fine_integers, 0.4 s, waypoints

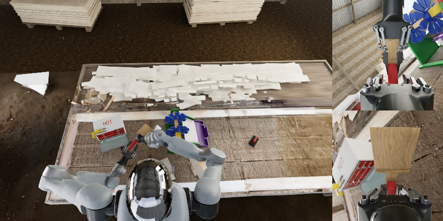R 457 136 157, 30 54 -79, -35 -70 -62, 22. L 447 147 149, 89 -46 -1, -37 -70 -61, 48. Camera -109 -34 1412, 54 -3 -84, -4 -100 2
45703,13582,15722,-24210,5788,-2304,2199,44738,14676,14875,-18051,11549,-21155,4808

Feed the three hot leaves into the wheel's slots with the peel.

45768,13510,15708,-24239,5770,-2342,4,44996,14561,15039,-17987,11537,-21021,0
